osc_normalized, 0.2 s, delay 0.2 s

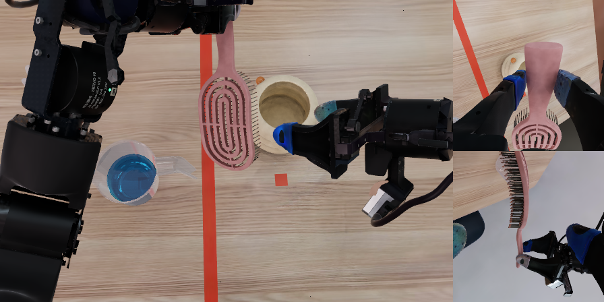R 300 -112 269, 24 83 -50, -44 55 71, 95. L 433 -32 284, 33 -56 -76, -25 -83 50, 27. Camera 127 -26 819, 25 -1 -97, -3 -100 0

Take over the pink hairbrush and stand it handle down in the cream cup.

[0.000, 0.000, 0.000, 0.000, -0.004, 0.000, -0.99, 0.000, 0.000, 0.000, 0.000, 0.000, 0.000, 1.00]
